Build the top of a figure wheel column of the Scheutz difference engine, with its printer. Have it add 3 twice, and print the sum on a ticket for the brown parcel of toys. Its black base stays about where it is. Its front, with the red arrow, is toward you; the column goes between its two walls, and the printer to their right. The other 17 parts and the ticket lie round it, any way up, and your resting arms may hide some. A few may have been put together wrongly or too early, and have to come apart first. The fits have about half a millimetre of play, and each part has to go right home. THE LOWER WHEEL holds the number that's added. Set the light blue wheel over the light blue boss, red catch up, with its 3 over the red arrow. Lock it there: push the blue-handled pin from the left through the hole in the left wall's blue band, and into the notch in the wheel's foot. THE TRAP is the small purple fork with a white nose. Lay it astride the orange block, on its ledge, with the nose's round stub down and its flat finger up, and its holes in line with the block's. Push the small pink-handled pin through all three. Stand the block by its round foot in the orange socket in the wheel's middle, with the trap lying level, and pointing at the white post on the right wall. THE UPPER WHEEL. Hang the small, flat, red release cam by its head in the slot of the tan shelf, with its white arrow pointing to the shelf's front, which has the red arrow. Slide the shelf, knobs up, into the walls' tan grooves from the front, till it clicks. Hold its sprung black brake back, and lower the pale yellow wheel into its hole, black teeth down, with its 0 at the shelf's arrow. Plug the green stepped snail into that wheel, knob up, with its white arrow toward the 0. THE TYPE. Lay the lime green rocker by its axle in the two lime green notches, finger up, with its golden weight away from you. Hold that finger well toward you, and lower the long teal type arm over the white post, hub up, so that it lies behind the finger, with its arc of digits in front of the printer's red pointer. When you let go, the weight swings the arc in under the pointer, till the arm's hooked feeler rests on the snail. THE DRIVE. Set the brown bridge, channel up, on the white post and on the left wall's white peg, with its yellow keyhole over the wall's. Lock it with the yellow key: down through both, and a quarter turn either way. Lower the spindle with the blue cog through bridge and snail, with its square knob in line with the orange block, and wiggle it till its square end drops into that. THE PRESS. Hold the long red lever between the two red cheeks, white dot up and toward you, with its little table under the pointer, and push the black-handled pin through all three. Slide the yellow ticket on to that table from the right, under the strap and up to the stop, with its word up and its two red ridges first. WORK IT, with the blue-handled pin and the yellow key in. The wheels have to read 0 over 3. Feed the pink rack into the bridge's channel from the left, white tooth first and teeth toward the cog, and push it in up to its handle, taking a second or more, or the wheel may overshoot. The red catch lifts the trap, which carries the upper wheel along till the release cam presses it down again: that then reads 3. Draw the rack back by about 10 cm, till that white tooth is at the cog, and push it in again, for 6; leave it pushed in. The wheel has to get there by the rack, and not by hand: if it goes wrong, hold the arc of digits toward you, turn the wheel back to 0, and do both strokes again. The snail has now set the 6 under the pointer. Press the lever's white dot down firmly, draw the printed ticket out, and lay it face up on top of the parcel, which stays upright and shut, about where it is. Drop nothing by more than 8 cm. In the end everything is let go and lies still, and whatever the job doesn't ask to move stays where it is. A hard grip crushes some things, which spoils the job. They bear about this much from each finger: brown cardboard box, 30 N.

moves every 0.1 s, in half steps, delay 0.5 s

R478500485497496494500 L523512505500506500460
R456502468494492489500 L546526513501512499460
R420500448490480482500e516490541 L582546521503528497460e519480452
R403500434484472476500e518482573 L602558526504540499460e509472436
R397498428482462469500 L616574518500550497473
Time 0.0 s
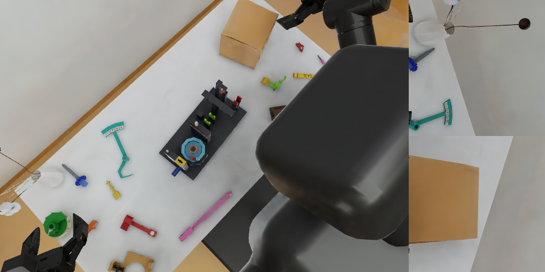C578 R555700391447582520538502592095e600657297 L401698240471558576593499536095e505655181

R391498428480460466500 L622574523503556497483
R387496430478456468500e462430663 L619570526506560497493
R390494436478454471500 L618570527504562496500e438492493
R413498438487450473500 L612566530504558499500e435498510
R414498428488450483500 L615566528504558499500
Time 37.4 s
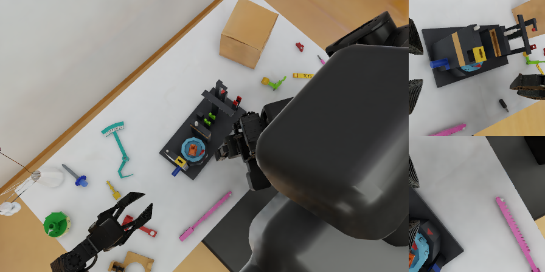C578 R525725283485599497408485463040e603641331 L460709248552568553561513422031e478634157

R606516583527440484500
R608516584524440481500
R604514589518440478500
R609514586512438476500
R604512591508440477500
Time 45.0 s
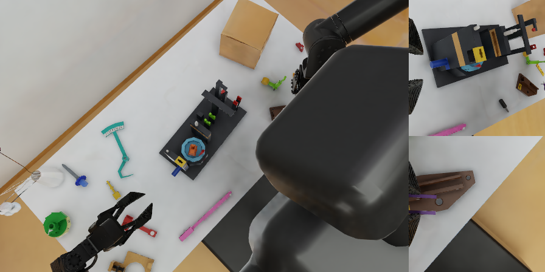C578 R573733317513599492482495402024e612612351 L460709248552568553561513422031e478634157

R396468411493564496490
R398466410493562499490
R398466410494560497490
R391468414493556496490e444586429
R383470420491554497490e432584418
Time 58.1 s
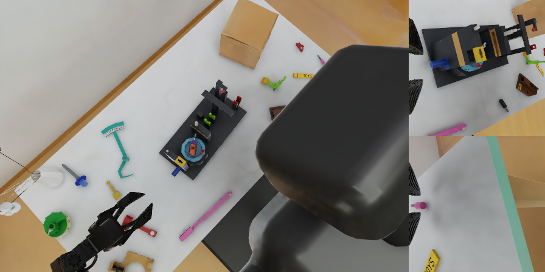C578 R618757374471578555412500452021e635624327 L460709248552568553561513422031e478634157

R492508506
R492506506
R493504504
R494504503
R496506501
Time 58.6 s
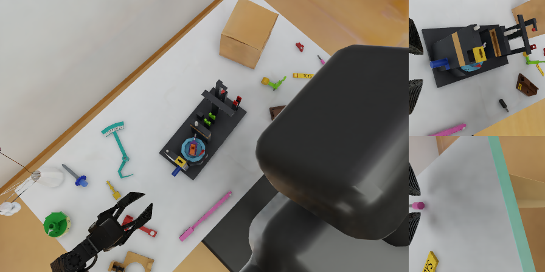C578 R618758375470578555412500452021e634626326 L460709248552568553561513422031e478634157

R493506502
R493504502
R494504503
R496504501
R494504500
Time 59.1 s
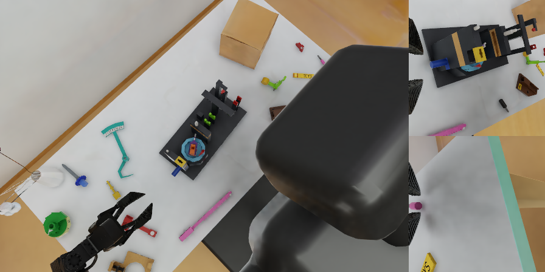C578 R617759376470578555412500452021e633627326 L460709248552568553561513422031e478634157

R494506500
R496506501
R496504501
R494502503
R500500500
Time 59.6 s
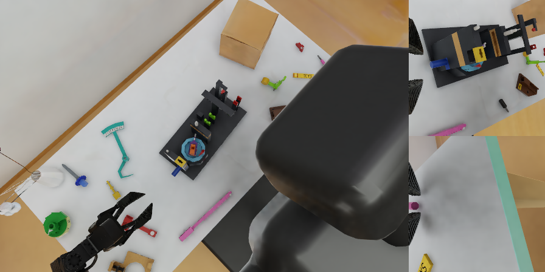C578 R617760376471578555412500452021e633628325 L460709248552568553561513422031e478634157

hold
hold
hold
R496498499
R493496499
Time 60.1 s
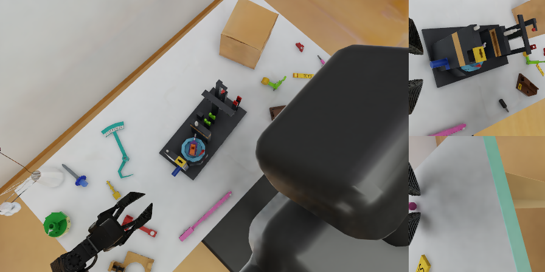C578 R617761376470578555412500452021e633629325 L460709248552568553561513422031e478634157

R494496500501500499478
R497498503501500499478
R497498503500498500486
R499498501500498500492
R499500501500500500492
R499500501500500500492
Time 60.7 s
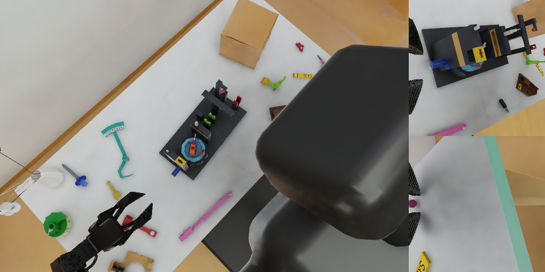C578 R617761376471578556412501453011e633629325 L460709248552568553561513422031e478634157

hold
hold
hold
hold
R500474497 L523502511503512506490
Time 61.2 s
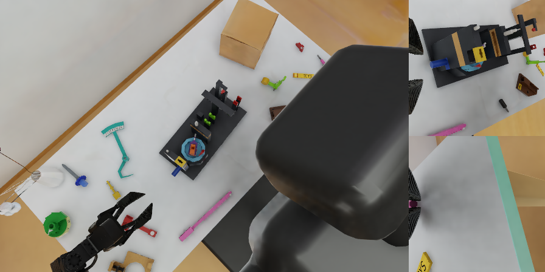C578 R616760376470578555412500452009e633628325 L460709248552568553561513422031e478634157

R499448496 L546506519506524511490
R481442462501494501492 L567508531509542517492
R463450423501490501492 L577510538509552522500
R451466389497486500491 L576506540512560525500
R447470385499482501491 L574506538515564525500
R444472385500480503491 L567506537513562527500
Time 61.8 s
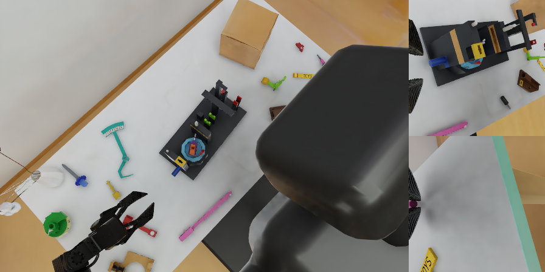C578 R615756376470578556412500453009e634625327 L464710250553569549554517418024e477635158

R445474384499480501491 L564504537513562527500
R443476384499480501491 L563504536515564525500
R440476384500478503491 L562504537515564525500
R433478385499476504491 L560504536512562525500
R429480390497474503491e505508486 L560504536513562527500
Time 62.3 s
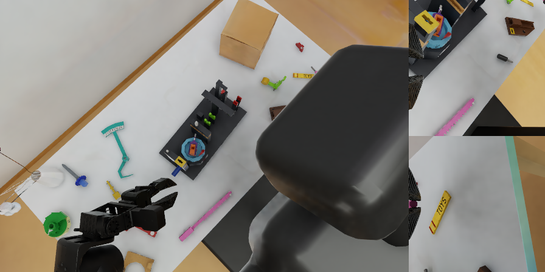C578 R601744349461576552421501438009e638618329 L484714258555580523493532406021e472641170

R415482401500474503491e501510487 L559504540515564525500
R408484411501476504491 L559504543513564524500
R394488420500476506491 L538510553513564527500
R383490431500476506491 L521512565513564527500e470496618
R374492440500476506491 L483512567512562528500e451476623
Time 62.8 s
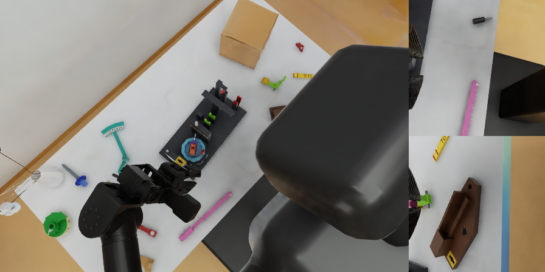C578 R585739323449575542436500423009e638620327 L497716264543590505440532427021e470647185

R372492443500476506491 L447512563512564531500
R369492446502478507491 L428514564512562528500
R367492444502478507491 L425516566512558525500
R367492444500480506491 L447530546506536517500e491476561
R366490446500482506491e447554480 L479542524502516507500e495486531
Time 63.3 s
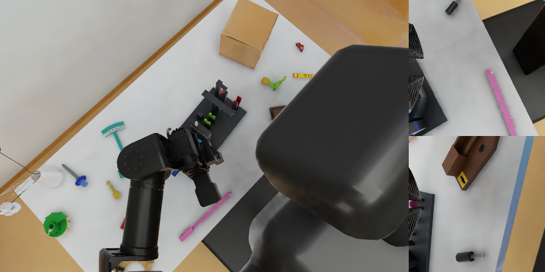C578 R560737303440574530456500410009e634626326 L505719277521598496405519476021e467650209

R369488449502484507491e444554474 L487528507501508504500
R375488451500488506491 L501506501
R398492471499492504491
R415492490499496504492 Le475478506
R455496501 Le475478506
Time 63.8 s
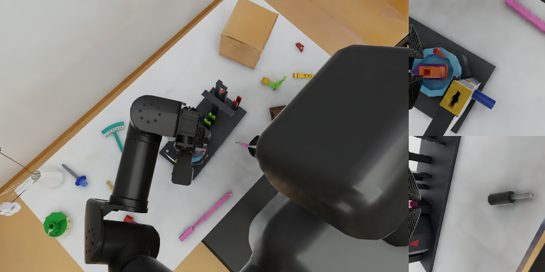C578 R530737288434573518475501403009e623637324 L490727289501600499401501517021e463644229

R477494500 L492498500
R496500499
L506502500
hold
hold
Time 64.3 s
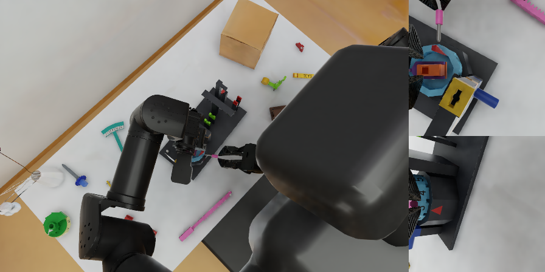C578 R508736281431571513482501402009e612646321 L490728289501600500402501519021e461642230

hold
hold
hold
hold
L501504501499498501500
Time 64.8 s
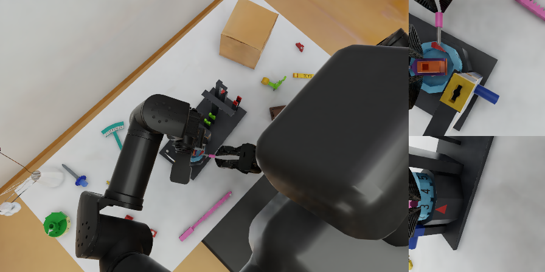C578 R508736281431571513482500402009e611646321 L490728289501600500402501519021e460641231

L501508501499496501500
L503508503
L503510503500498503500e485480513
L504512504499496504500e481476517
L492508500
L493510502
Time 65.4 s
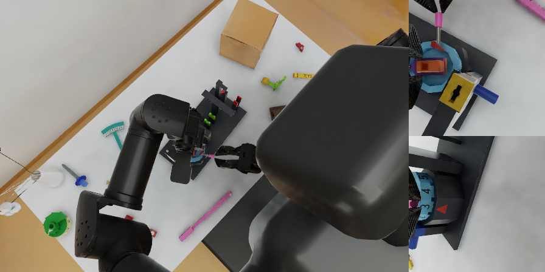C578 R508736281431571513482500402009e611646321 L490728289500600499401501517021e459640231

L499512501
L500510500e487484510
L500512500e486480512
L492512500
L494512497
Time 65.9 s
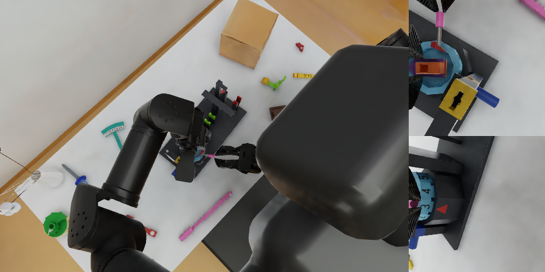C578 R508736281431571513482500402009e611646321 L490731290499600498401499515021e457638233

L499508499
L500508500
L500508500e495490509
L503508500e493490510
L496506501
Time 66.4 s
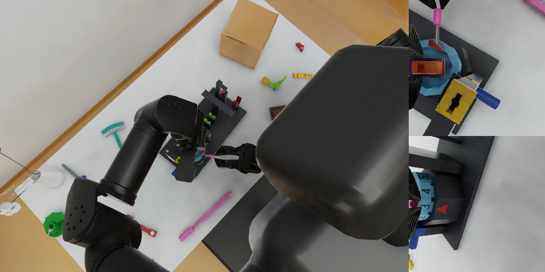C578 R508736281431571513482500402009e611646321 L490733290499600499401499515021e456636235

L499508501
L500500500
hold
hold
hold
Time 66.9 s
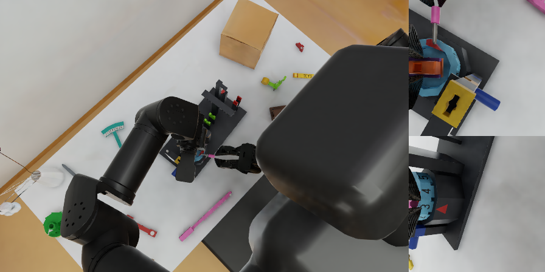C578 R508736281431571513482500402009e611646321 L490735290499600498401499515021e455635236

hold
L501500499499500499488
L501500499499500499488
L500500500500500500492
L500500500500500500494
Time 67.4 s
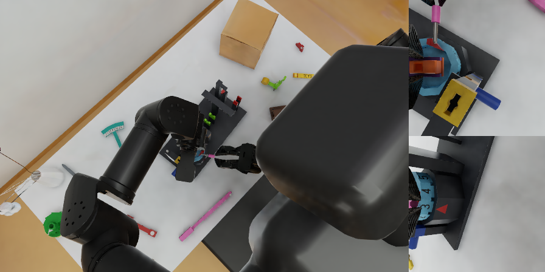C578 R508736281431571513482500402009e611646321 L490735290499600499401499515021e455635236

L500502500500500500494
L500502500500500500494
R497502503
R494504503499496501491 L500500500500500500504
R493504504
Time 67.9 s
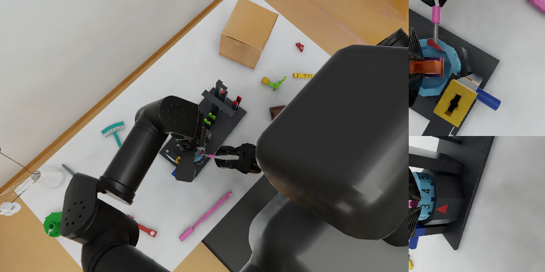C578 R508736281431571513482500402009e610646321 L490735290499600498401499515016e455635236

R493504510500498500491 L500502500500500500490
R495504509
R492502509500498500491 L500500500500500500504
R492502506
R490500507 L500502500500500500490
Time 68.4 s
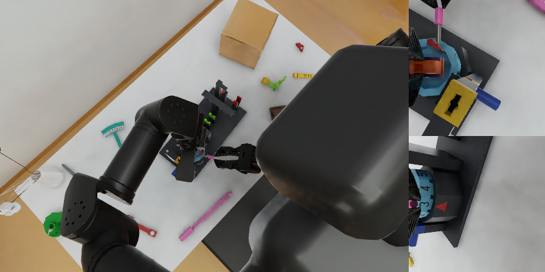C578 R507737281430571511483499401009e610646321 L490735290499600498401499515016e455635236

R490502504500498500491
R493500504 L500500500500500500504
R494500506
R499500504 L500502500500500500490
hold
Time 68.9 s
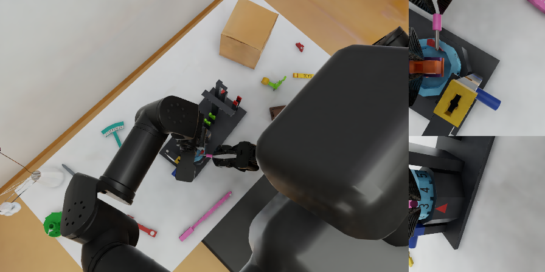C578 R506737282430571510484498401009e609646322 L490735290499600498401499515016e455635236

L500500500500500500504
hold
L500502500500500500490
hold
L500500500500500500504
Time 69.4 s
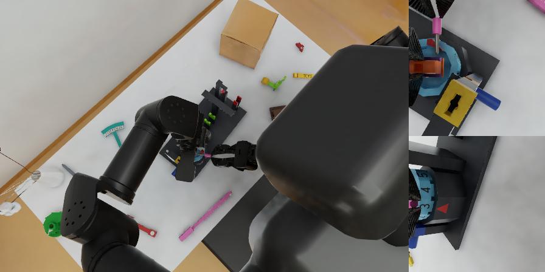C578 R505737282430571509485498401009e609646322 L490735290499600498401499515016e455635236

R496500501
R493500502 L500500500500500500490
R490500502
R490500502 L500500500500500500504
R490500502
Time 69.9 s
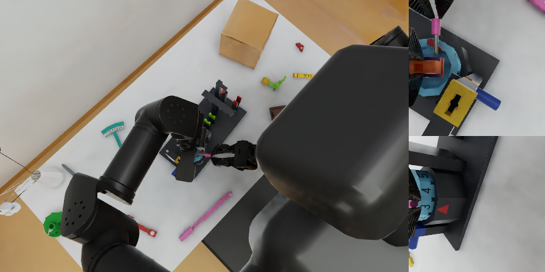C578 R505737282430571509485498401009e608646322 L490735290499600498401499515016e455635236

R489498500 L500500500500500500490
R487498502
R484498502 L500500500500500500504
R482498502
R483498503 L500500500500500500490
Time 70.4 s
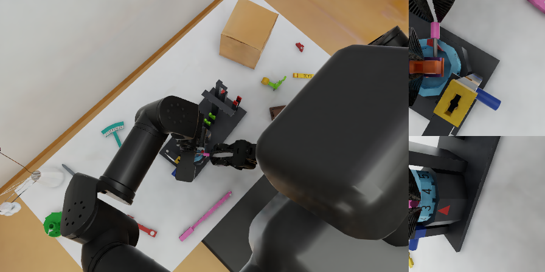C578 R503737283430571509485498401009e608647322 L490735290499600498401499515016e455635236

R490500502
R490498502 L500500500500500500504
R487498502
R487498502 L500500500500500500490
R490498502
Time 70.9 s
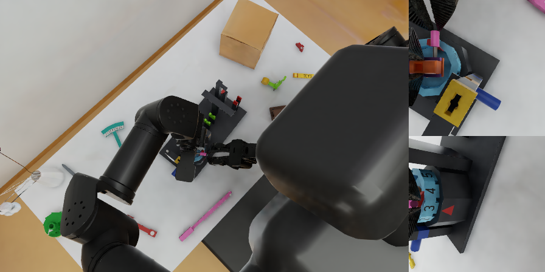C578 R500737283431571509485498401009e606647322 L490735290499600498401499515016e455635236

R490498502 L500500500500500500504
R487498502
R487498502 L500500500500500500490
R487498502
R487498502 L500500500500500500504
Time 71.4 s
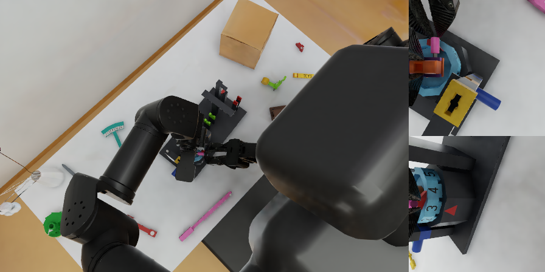C578 R499737284431571509485498401009e604648322 L490735290499600498401499515016e455635236

R486498503
R500500500 L500500500500500500490
R500500500500500500491
L500500500500500500504
hold
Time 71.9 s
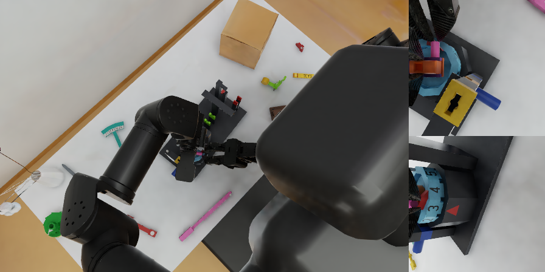C578 R497738284431572509485498401009e604648322 L490735290499600498401499515016e455635236

L500500500500500500490
hold
R499500501500500500514 L500500500500500500504
R499500501500500500510
R499500501500500500507 L500500500500500500490
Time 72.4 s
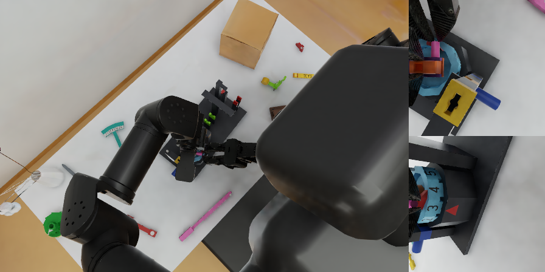C578 R497738284431572509485498401009e603648322 L490735290499600498401499515016e455635236

hold
L500500500500500500504
hold
L500500500500500500490
R511488497 L500500500500500500514
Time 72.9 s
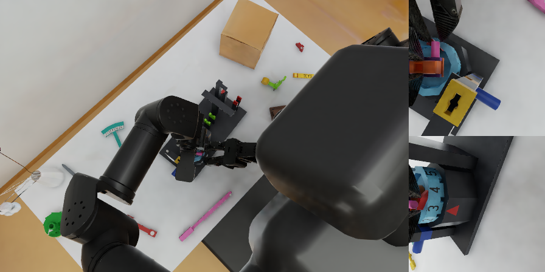C578 R497738284431572509485498401017e603648322 L490735290499600498401499515016e455635236

R523476497 L500500500500500500510
R535468495 L501482499500500500508
R545464491 L501464501
R565474513 L499444504
R580484538 L496434507
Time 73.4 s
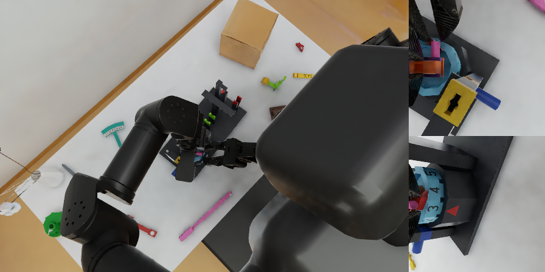C578 R498736284431571509485498401017e606647323 L490735290499600498401499515020e455634236

R604490562 L525448483499482496517
R614486569 L557464458497464492517e489512451
R622488570 L582476429490450487513
R616488567 L590472418486440486505
R594490552 L560484406484436485500
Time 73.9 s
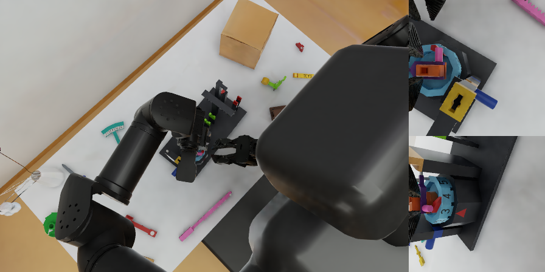C578 R509729287430571509485498401017e614639328 L491725289499600497401499515025e454634233

R576494540 L525496396481434485500
R540496516 L488506397479432491500
R518502504 L477510406477434492500
R504500496 L471512411476434493500
R504500496 L467512416476436496500
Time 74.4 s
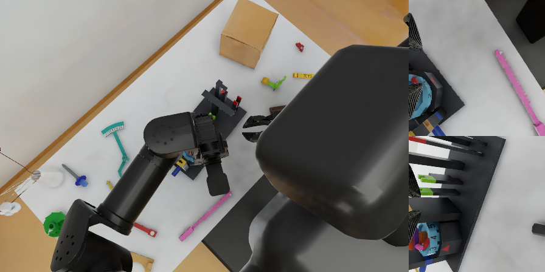C578 R534724304430571509485498401017e629621336 L508718273511599492406508467041e452637216

R504500496 L467512419475436500500
R504500496 L467512421473436502500
R503500494 L470512424473436502500
L467512424472436503500
L469510426472436506500e515472445
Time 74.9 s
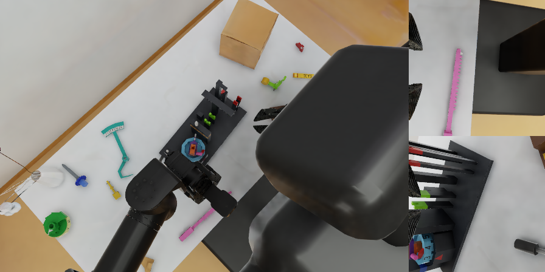C578 R539724307431572509485499401017e632615337 L502721250526595483444500417041e451634188

L469510426472436509500e515474450
L475510426473436510500
L469512426472438515500
L469510428473438516500
L470510430475438515500
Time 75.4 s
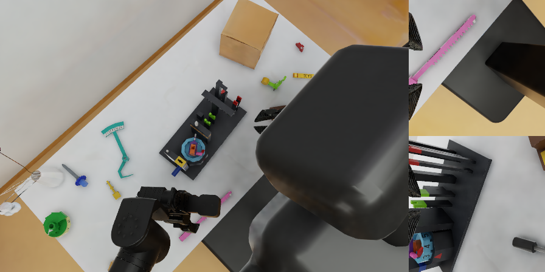C578 R539724306431572509485498401017e633615337 L493724231534591478501476403041e452625172

L470510430476440516500
L468510430478438520500
L468510430479438522500
L465510427479438522500
L463512426481436523500e546494455
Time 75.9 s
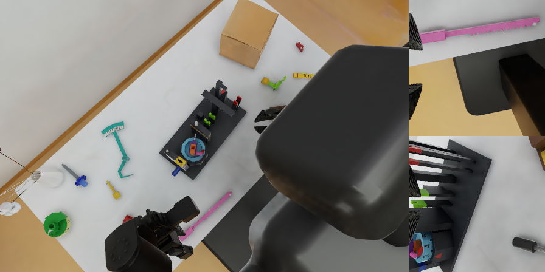C578 R539724306431572509486498401017e633615337 L485728210537590477562458434041e455618162

L462512424483436523500e568504446
L472514420486434523500
L469514417488432524500
L467512416491432521500
L462514416492432523500
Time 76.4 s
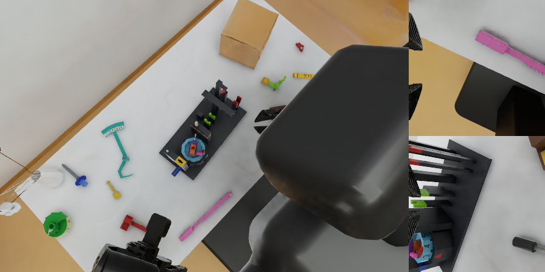C578 R539724306431572509486498401017e633615337 L476731195530593480592466482041e462615155

L452516420495430526500
L445518425499430524500
L420520456502430524500e557548522
L399522486505430524500
L385522539508436524500
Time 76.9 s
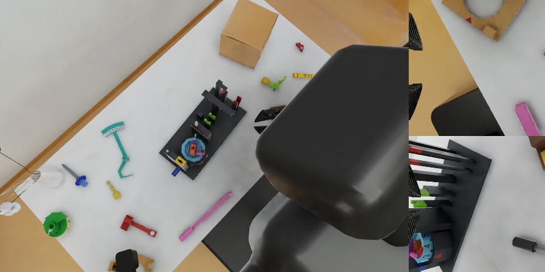C578 R539724306431572509485498401017e633615337 L467736175520597486590488541041e485620145

L391522573510438521500
L421536576513458515500
L450548549509478508500
L482532519503490503500
L493510513
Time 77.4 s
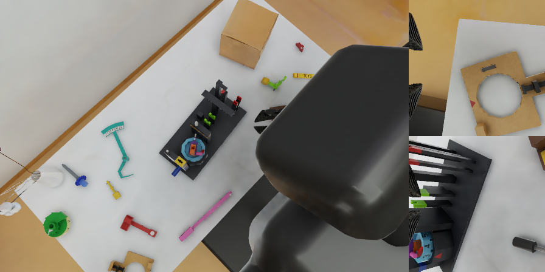C578 R539724306431572509485498401017e633615337 L448741163506600492551504586041e500632150

L496500504
L494498503
L493498502
L494498503
hold
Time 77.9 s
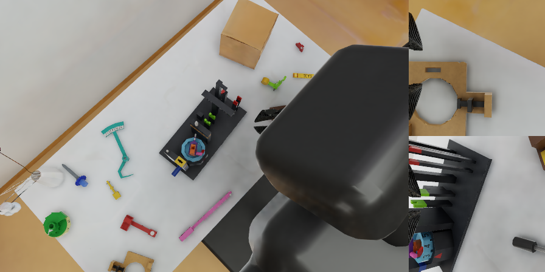C578 R539724306431572509485498401017e633615337 L438749174500600498531502595041e499646163

hold
hold
hold
L500516503
L500532503503502500500
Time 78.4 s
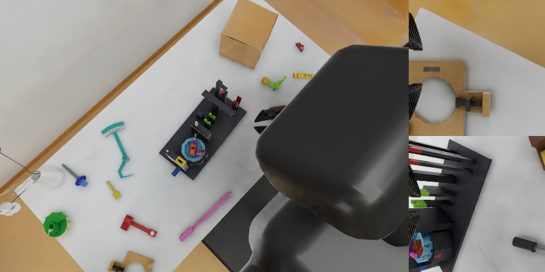C578 R539724306431572509485498401017e633615337 L437749174499600499531502595041e498646163

L506524503
L506520497
L501524499
L503524500
L501520501e486494495
L501516501e486492492
L504512493
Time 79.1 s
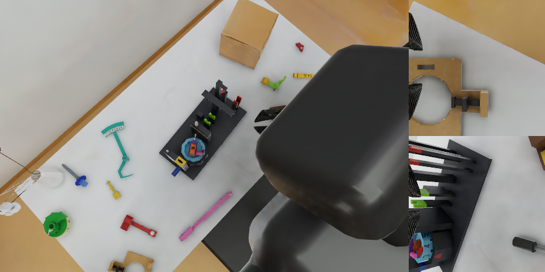C578 R539724306431572509485498401017e633615337 L436753174499600500532501595041e497646164

L506512497
L504514499
L501514499
L501510499
L500504500501500499468
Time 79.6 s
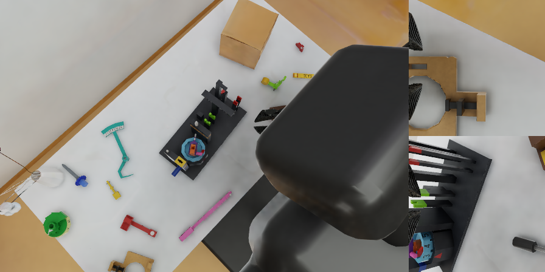C578 R539724306431572509485498401017e633615337 L436758175499600500532501595041e495645164

L500500500501500499468
L500500500500500500476
L501500501500500500485
L501500501500500500485
L501500501500500500485
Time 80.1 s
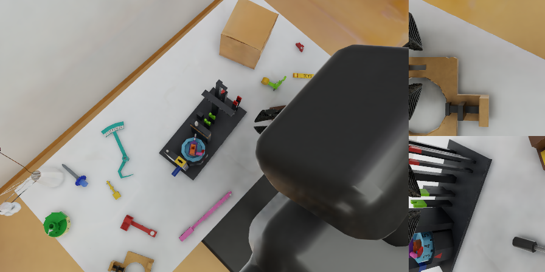C578 R539724306431572509485498401017e633615337 L437760174500600500532500595033e495646164

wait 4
L503474500
L504446501
L532442528497502492490
L566450555494506483490
L584460583497508477490
L585464585494508475490
L605462579489510468490e457490495
